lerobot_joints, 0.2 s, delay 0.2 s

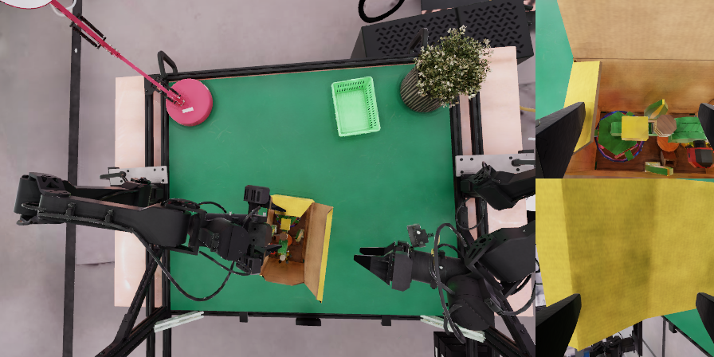R joints 43 71 45 -3 47 111, -139 -119 240, 14 94 -32, -3 -32 -95, 78. L joints -12 84 65 -26 -3 -3, -84 57 219, -10 -72 -69, -99 14 0, 75. Camera 0 1 854, 4 12 -99, -2 -99 -12
{"right_j1.pos": 42.5, "right_j2.pos": 71.3, "right_j3.pos": 45.1, "right_j4.pos": -2.6, "right_j5.pos": 47.1, "right_j6.pos": 111.2, "right_grip.pos": 99, "left_j1.pos": -12.3, "left_j2.pos": 83.5, "left_j3.pos": 65.1, "left_j4.pos": -25.7, "left_j5.pos": -3.2, "left_j6.pos": -2.7, "left_grip.pos": 96}

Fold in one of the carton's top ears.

{"right_j1.pos": 42.5, "right_j2.pos": 71.3, "right_j3.pos": 45.1, "right_j4.pos": -2.6, "right_j5.pos": 47.1, "right_j6.pos": 111.2, "right_grip.pos": 100, "left_j1.pos": -18.8, "left_j2.pos": 77.1, "left_j3.pos": 60.5, "left_j4.pos": -28.0, "left_j5.pos": -7.7, "left_j6.pos": -7.3, "left_grip.pos": 97}
